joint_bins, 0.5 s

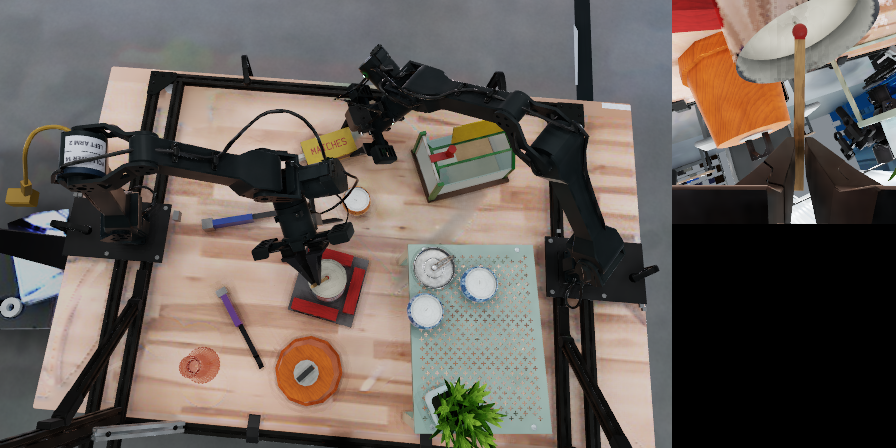R joints -36 137 102 -31 -32 -54, 240 27 36, -22 58 -79, -91 -41 -4, 58. L joints 9 101 62 -25 58 -94, -86 69 148, -80 -36 -48, 19 -91 36, 5. Camera -200 25 1005, 25 2 -97, 9 -100 1

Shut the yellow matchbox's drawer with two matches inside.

127 132 128 131 127 128 147 128 128 128 128 128 128 0
